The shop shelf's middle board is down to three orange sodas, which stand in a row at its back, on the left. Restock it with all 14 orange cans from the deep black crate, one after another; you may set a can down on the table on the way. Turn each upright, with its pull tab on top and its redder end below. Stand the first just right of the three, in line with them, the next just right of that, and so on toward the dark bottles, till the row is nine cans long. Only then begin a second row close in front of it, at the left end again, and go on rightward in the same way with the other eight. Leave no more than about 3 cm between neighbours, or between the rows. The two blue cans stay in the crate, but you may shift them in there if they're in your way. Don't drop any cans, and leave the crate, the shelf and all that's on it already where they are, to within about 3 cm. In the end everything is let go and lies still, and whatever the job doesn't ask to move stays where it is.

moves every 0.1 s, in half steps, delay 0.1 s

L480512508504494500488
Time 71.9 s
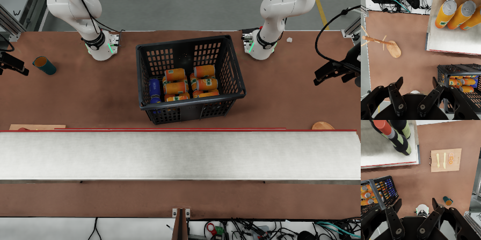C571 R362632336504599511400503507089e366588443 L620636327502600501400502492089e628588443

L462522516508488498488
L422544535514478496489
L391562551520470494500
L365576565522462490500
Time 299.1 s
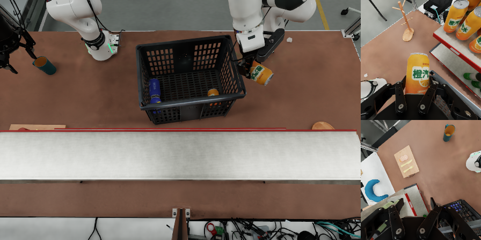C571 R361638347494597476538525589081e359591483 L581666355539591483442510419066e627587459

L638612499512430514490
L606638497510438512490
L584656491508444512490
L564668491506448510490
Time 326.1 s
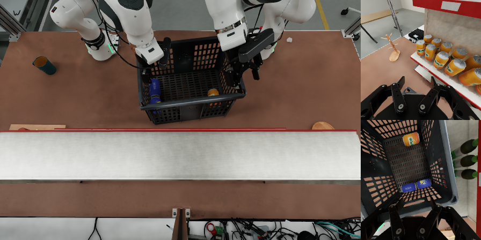C571 R468680364500600497495497400081e381589445 L563644329543576451424500435080e619588447

R654578514500388492500 L727484584517448550500
R660586512500388490500 L717488586513448554500
R664592510498388488500 L707492586511448558500
R668600506496392486500 L677498580507454556500
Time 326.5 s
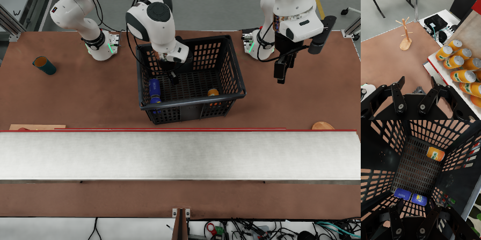C571 R488693367504600498553496416081e393594439 L594639337530590469445490417080e632587462

R672606502496394482500e597576423 L651504572503460550500
R672610496494400480500e593586419 L611510561500468540500e541524594
R670610490492406476500 L581516553500474530500e527522576
R654600480490420476500 L548522539500484518500
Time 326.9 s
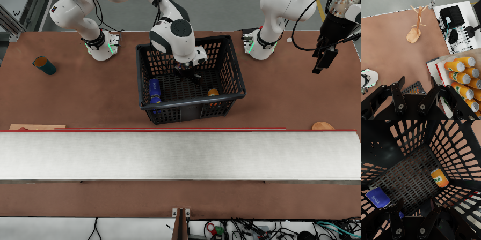C571 R512710369513599499590488458081e407603430 L615636344511596475465480408080e641589474

R640590478488430476500 L528524532500490510500
R618570481488444478500 L516526526502492504500
R600554485490456480500 L514526524502494502500
R580536487490466484500 L516522524502494502500
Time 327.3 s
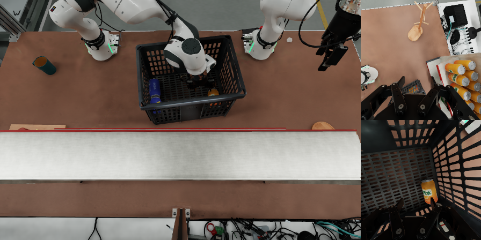C571 R530725368524597501597476493081e417616421 L618636346507597475469479407080e642590477

R566524487492474486500 L516522522502494502500
R556516489492478488500 L514518522500494502500
R548512489494482490500 L512512518500494502500
R536506492496488492500 L506506514
